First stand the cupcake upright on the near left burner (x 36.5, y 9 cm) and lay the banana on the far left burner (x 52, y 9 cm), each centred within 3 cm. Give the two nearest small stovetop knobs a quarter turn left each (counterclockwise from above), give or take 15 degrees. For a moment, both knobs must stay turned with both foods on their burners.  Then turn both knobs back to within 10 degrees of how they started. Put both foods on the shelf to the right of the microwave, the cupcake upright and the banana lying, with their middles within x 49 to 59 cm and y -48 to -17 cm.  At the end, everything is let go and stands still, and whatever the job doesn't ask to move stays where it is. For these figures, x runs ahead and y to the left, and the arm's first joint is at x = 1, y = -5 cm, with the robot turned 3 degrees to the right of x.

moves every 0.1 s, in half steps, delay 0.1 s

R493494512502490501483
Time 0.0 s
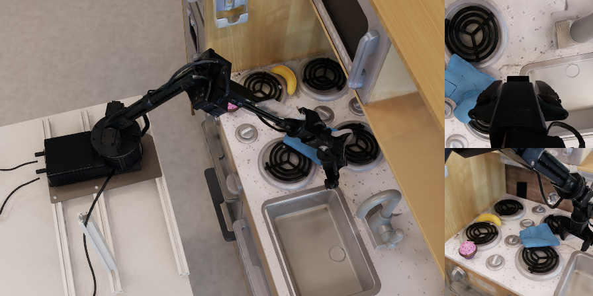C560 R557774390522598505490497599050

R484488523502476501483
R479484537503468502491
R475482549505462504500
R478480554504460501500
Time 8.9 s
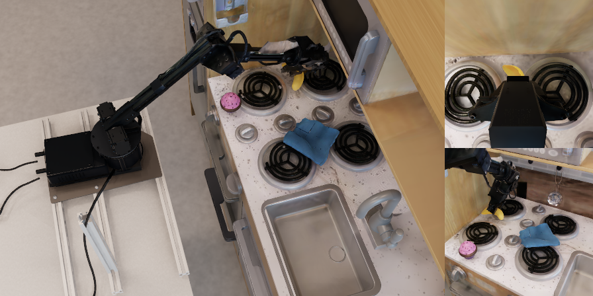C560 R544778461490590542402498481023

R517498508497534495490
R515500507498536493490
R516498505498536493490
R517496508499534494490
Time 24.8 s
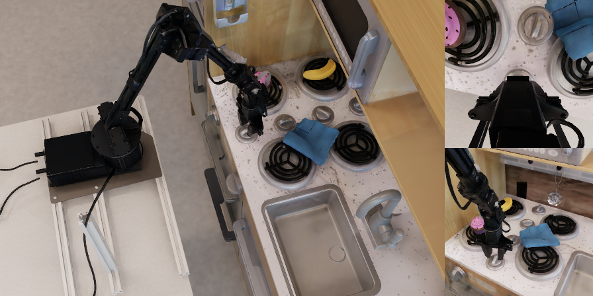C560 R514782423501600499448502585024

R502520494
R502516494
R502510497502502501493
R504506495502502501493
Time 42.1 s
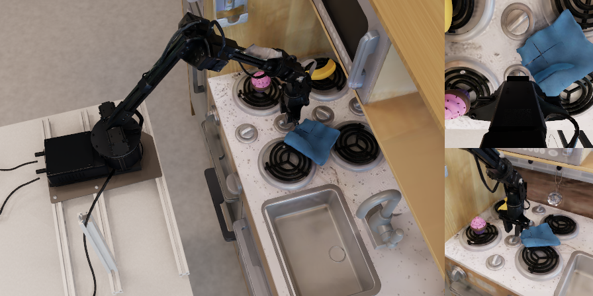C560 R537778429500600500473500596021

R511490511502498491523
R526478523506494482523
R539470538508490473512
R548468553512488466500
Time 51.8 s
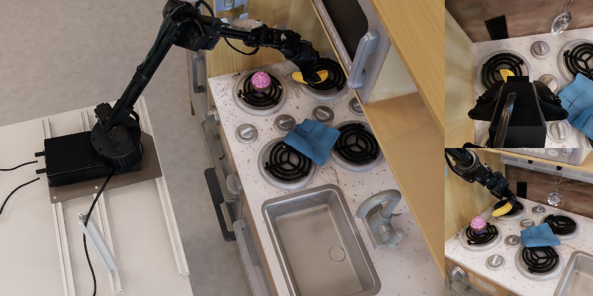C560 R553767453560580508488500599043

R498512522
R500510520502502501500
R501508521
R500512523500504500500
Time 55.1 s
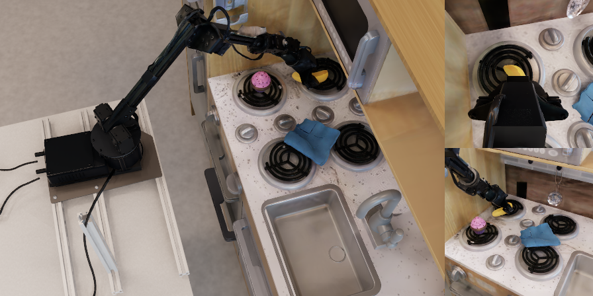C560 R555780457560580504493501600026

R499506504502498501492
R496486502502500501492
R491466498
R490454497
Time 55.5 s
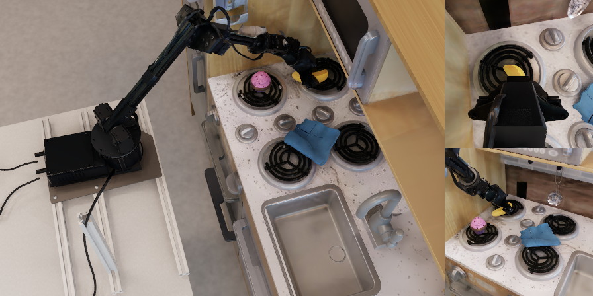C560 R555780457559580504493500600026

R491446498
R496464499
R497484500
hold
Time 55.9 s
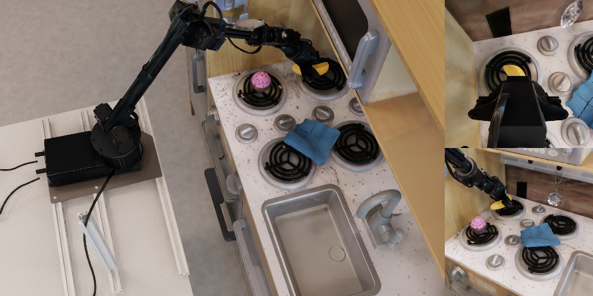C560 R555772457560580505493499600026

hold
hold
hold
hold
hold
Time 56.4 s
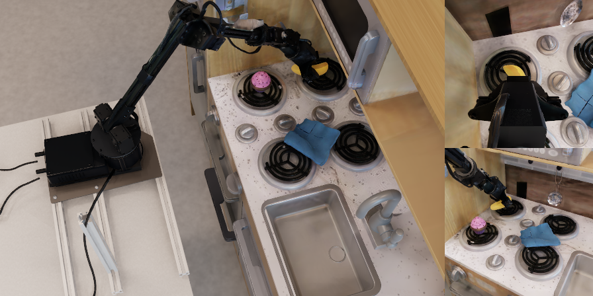C560 R554772457560580505493499600026

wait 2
R492484481
R484462462501500498490
R480436441504502495490
R481416424503504492490
R483410411503508492490
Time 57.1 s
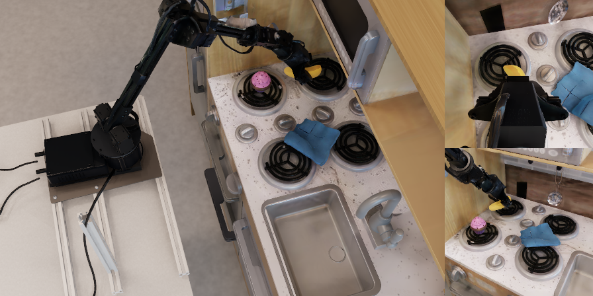C560 R549768452558581504491501600026

R486410410505510491490
R487412409506512492490
R488414405506512492490
R495416402505514491490
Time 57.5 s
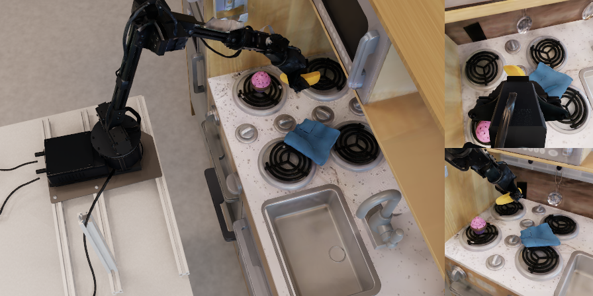C560 R545752435561580502496501600026

R496420398505518491490
R499422395503522490490
R498424392502522491490
R501426389501522493490
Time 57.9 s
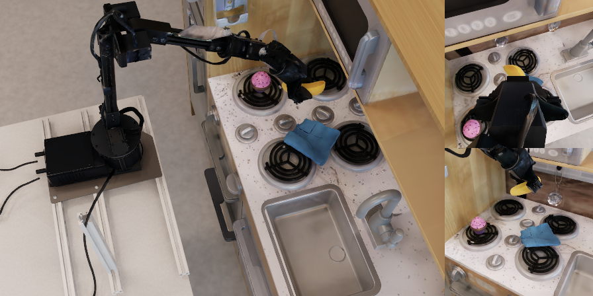C560 R543735416565576498505498600026

R503428386501524493490
R513440399501524493490
R522450410502522491490
R526454421500516490490
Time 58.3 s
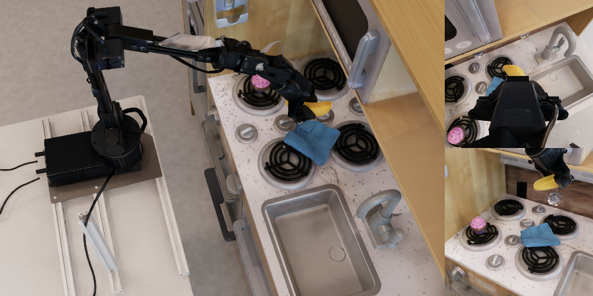C560 R542726399564576490516499599026

R518470445499512494490
R525476446499512494490
R537476443499510494490
R547472433499512494490
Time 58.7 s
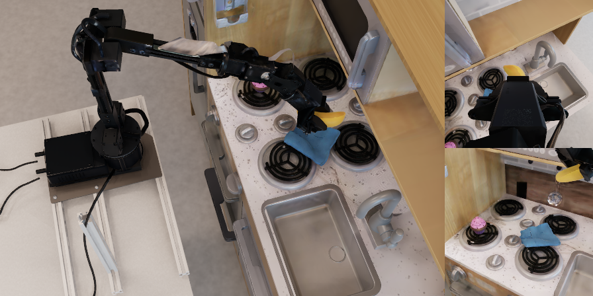C560 R546719389567573486523498597026

R532488449498510499490
R537496453498508499490
R549494450
R558492442500506497490
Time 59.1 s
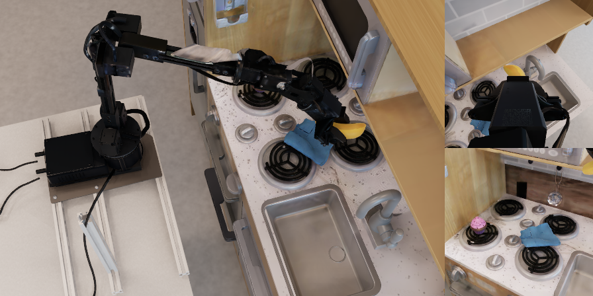C560 R555714379569570482527498596026

R539500454500508497490
R544504461
R560504463498500496490
R570506459
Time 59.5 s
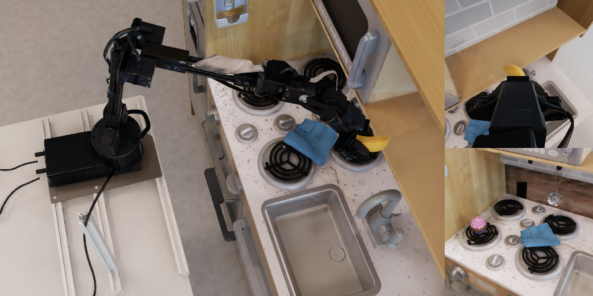C560 R562713373569570480529498596026

R546512467
R547518476498500499490
R562518482497496498490
R575520482498494496490
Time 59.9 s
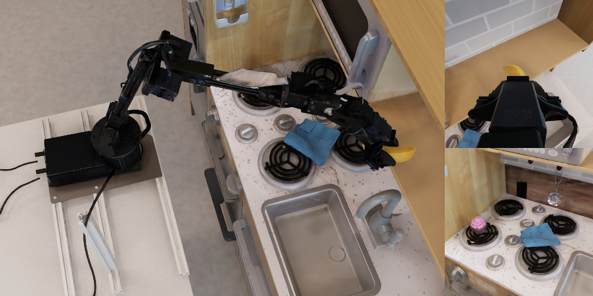C560 R575713368571567481527500596026

R548522487
R548528487500498500490
R561526487498496499490
R550524488
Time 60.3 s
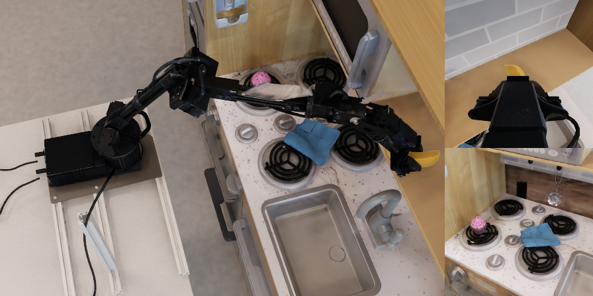C560 R586716367573566483523500597026

R526542493502498504490
R514546495502498507490
R508534493
R503524492
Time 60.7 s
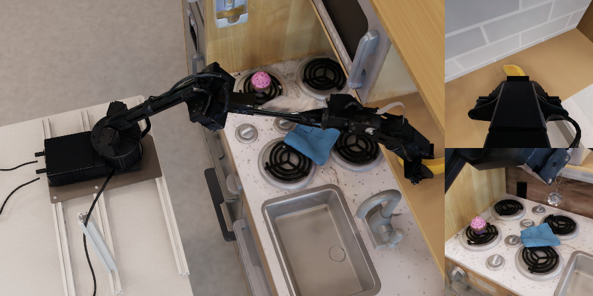C560 R591721366572568485521500598026

R503522492499502502517
R503514492499502502517
R501514493499502502512
R502506494
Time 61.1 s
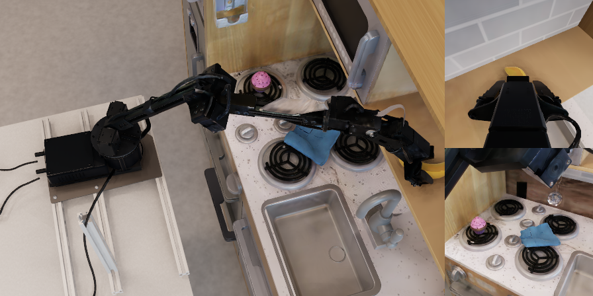C560 R591723366572568485521500598041

R502502494
R502504494
R502504494
R491484495500500497500
R481464498499500494500
R476456499499502494500
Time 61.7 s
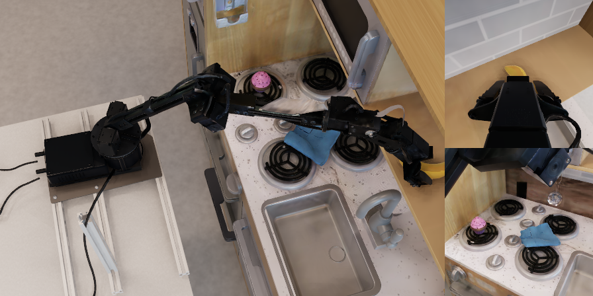C560 R591724366572568485520500598042

R475450496499504492500
R487462495498502493500
R496482492
R501498493
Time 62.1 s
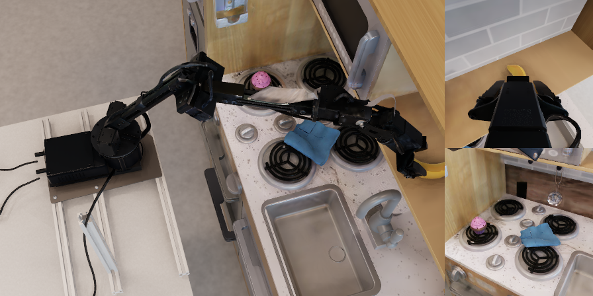C560 R586717367573567485520500598042

R501498493
R502500491
R502502491
R502502491
R502500491
R501498493
R502500491
R502500491
R502502491
R502500491
R473498499502502501507
R442494506501502506507
R451488505
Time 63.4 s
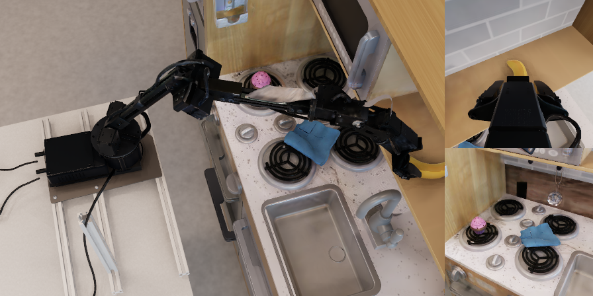C560 R583719368570570485520500598047

R451476507500502500500
R440488514502500504500
R431490517502500507500
R455484513
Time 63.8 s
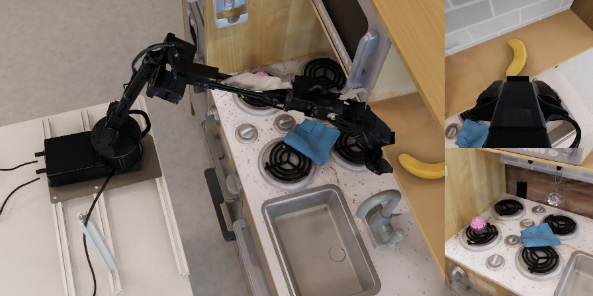C560 R571718370566573486520501598048

R458492521500498503500
R451504533501494506500
R441510540501494508500
R464500533500494503500
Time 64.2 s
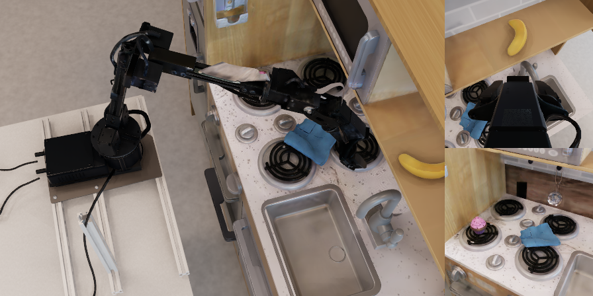C560 R560719373562577487519501598048

R474506540500492503500
R469522549501488506500
R463530560501486508500
R477516546500490503500
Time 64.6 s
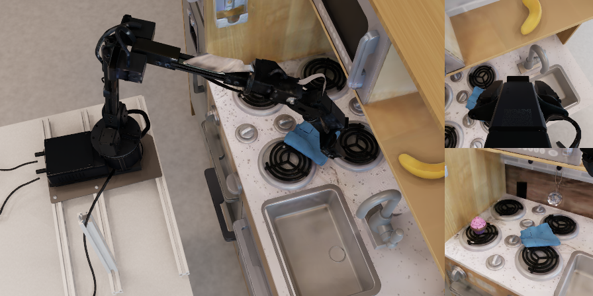C560 R552722381558581491514501599048

R480516548500488503500
R476526553499486504500
R473536563499484507500
R483524548501488506500
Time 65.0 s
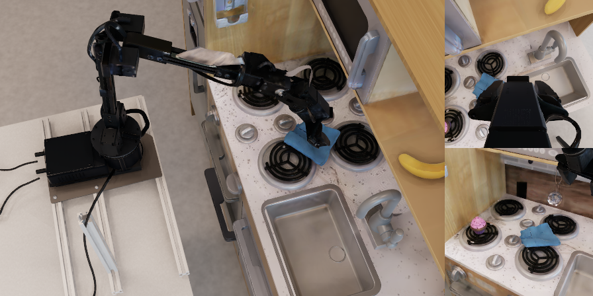C560 R547727390555584496506501600048

R483522550499486504500
R477528556499484504500
R471538566499480507500
R482524549499486504500
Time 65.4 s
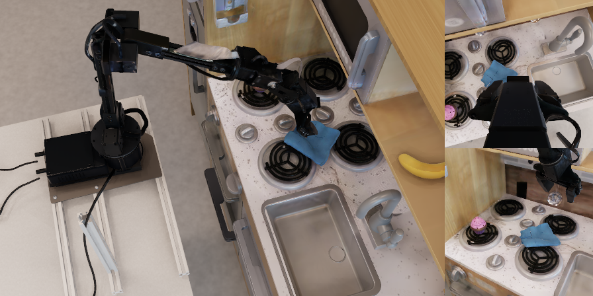C560 R542733399550587501497501600048

R483524548499486504500
R478530557499482504500
R472538565498478509500
R482526549498484506500
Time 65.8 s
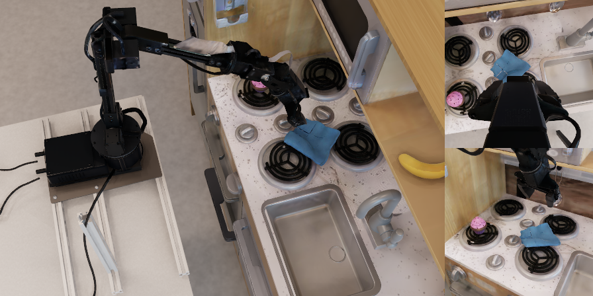C560 R537739408546589505487501599048

R483528550498484506500
R479534560498480506500
R474544569497478510500
R481532551498484506500
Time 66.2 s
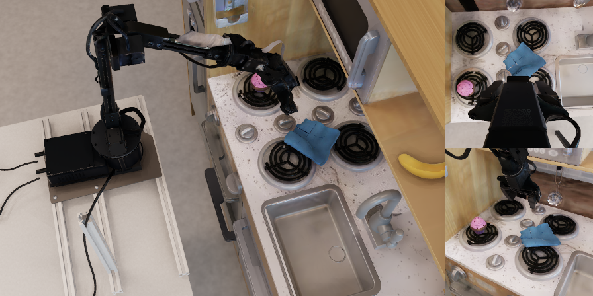C560 R533743417542590509476501597048

R482534552498482506500
R482538559497480508500
R479544570495478509500
R485530555498482506500
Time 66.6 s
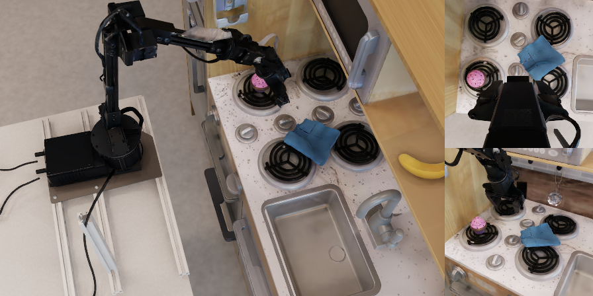C560 R529750427535593512465501594048

R487530556496482505500
R489534563496480505500
R488538574495478506500
R490528555498484503500
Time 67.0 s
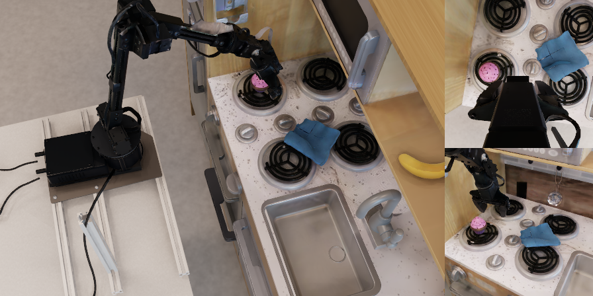C560 R526755435529595512456502590048

R492524549498486503500
R494522546498486503500
R495520545498486503500
R493520538498490503500
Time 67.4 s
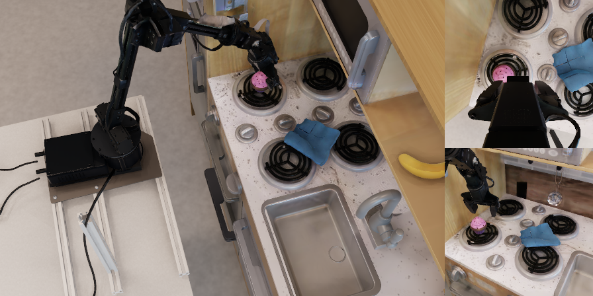C560 R524760445525596514447502585048

R495516532497490500500
R497514526497492500500
R501508518
R499506517499496502500
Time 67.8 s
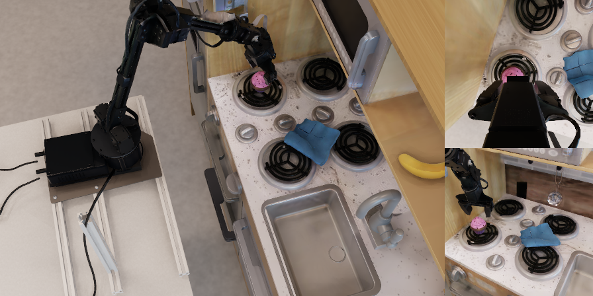C560 R522763449523596514443502582048

R499508517
R500508520500494500500
R498510519499494502500
R499508517
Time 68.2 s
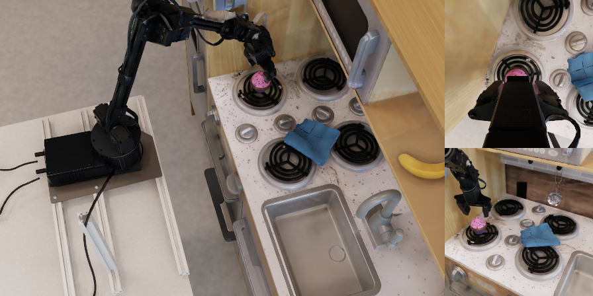C560 R522764451521597513441502581048

R500506513
R501504511
R504502508
R502502507
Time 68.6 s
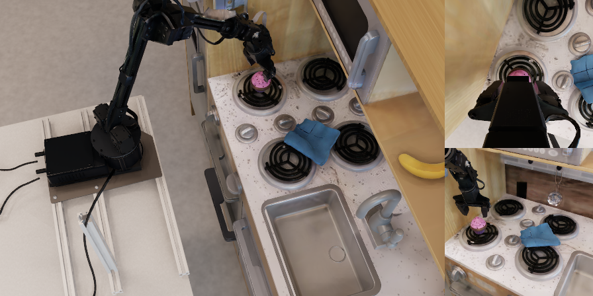C560 R522765453520597513440502580048

R502502507
R502500507
R503502505
R503500505
R502502507
R502500507
R502502507
R502500507
R502502507
R503518505
R504536501
R504546498
R504550498
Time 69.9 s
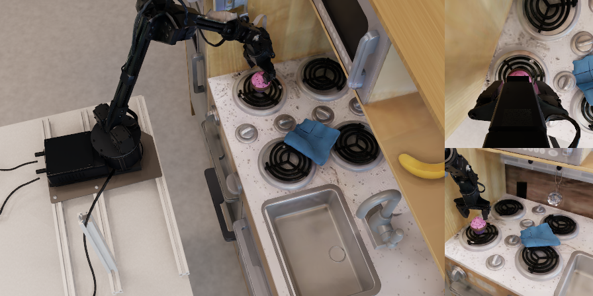C560 R522768453520597513440502580048

R504538498
R502528497
R504514501500502497493
R503508502500502497493
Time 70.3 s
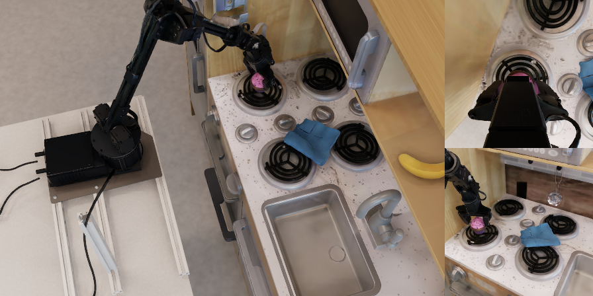C560 R522774453520597513439502580048

R503504502501500498486
R503504502501500498486
R504504501501500498486
R504504501501500498493
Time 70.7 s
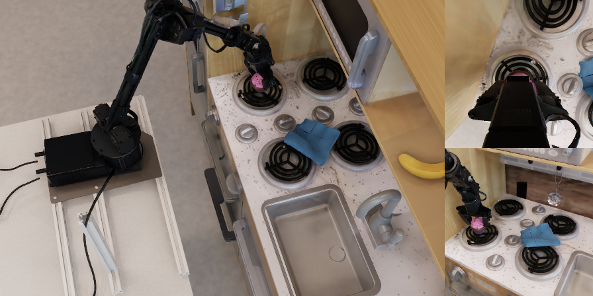C560 R522774453521597513440502580044

R503504502501500498493
R503484502500500500493
R503464502
R503454502
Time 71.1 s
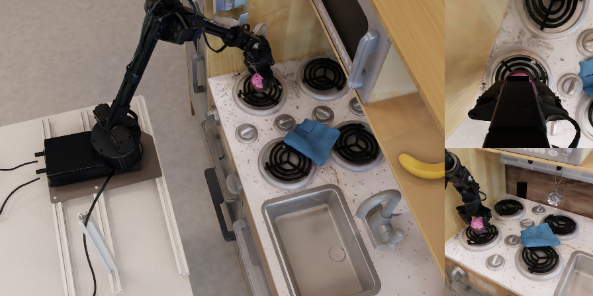C560 R522774452520597512440502580044

R506450505
R508466503
R508484503
R505494504
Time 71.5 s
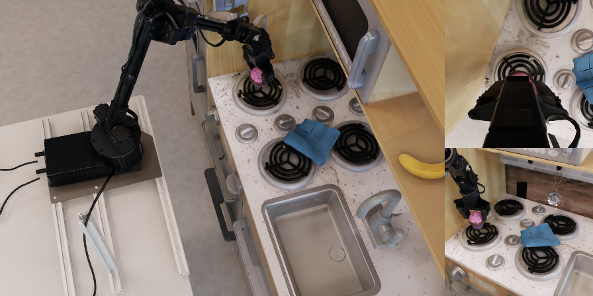C560 R521768452519598511440502580044

R505498504
R505496504
R505496504
R505498504
R505498504
R505496504
R505498504
R505498504
R505496504
R505496504
R510474485504506495490
R516452467504510495490
R525424446505518491490
R532410426505526491490
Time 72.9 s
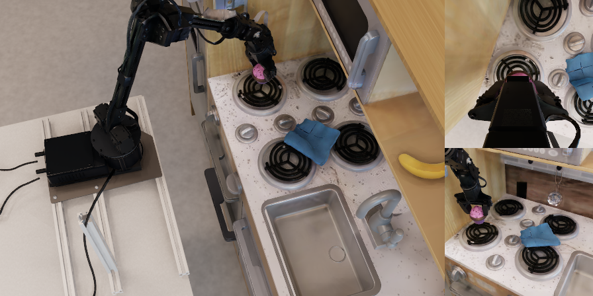C560 R523761450521597513442502582043

R535406413506530489490
R537408410507532488490
R536414402506534489490
R538420400505534491490
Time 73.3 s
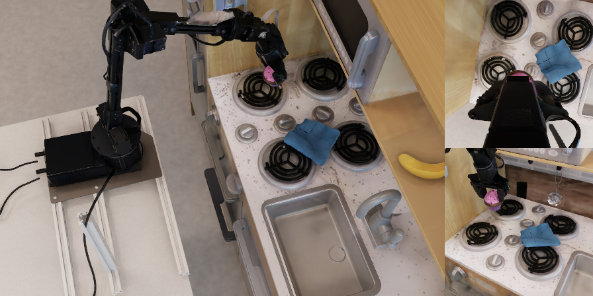C560 R528744435528595511457502590043

R540424394503536490490
R541426392504538488490
R544424389504538485490
R543426386503538487490
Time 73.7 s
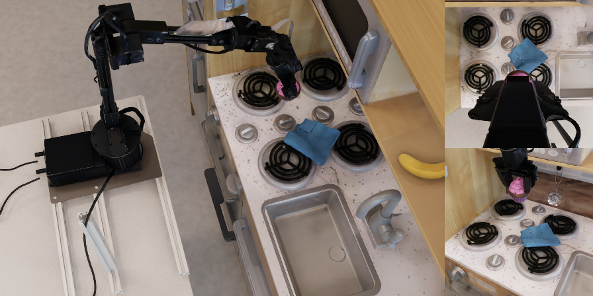C560 R534732416533594506477502597043

R542428385501536488490
R540430387501536488490
R541440402501530488490
R543454419500524490490
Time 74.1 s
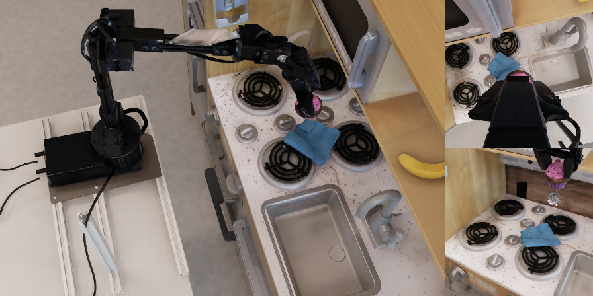C560 R540720400538592500496501600043

R543464429501520493490
R531482451500514497490
R542490462498510496490
R560486466499508494490
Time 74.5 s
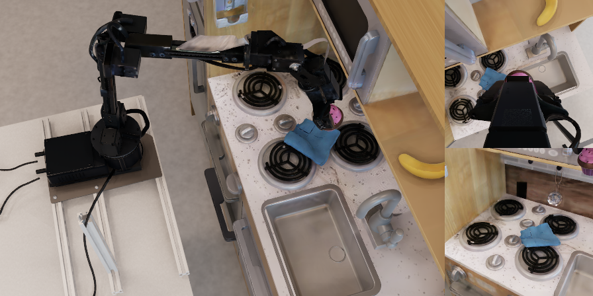C560 R548710387544589495509501600043

R572486463499508494490
R549496470500508497490
R552506485500504497490
R566508493498500496490
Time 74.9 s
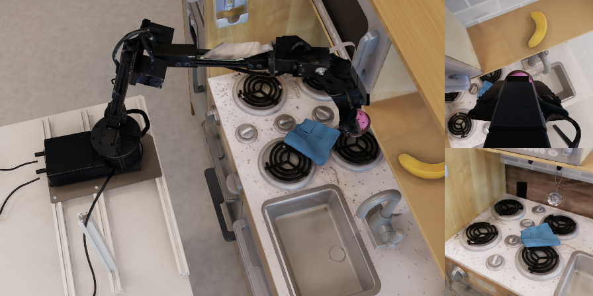C560 R558708383547588494512500599043

R580508499499498494490
R554516502
R547522511498498499490
R545518517498496499490
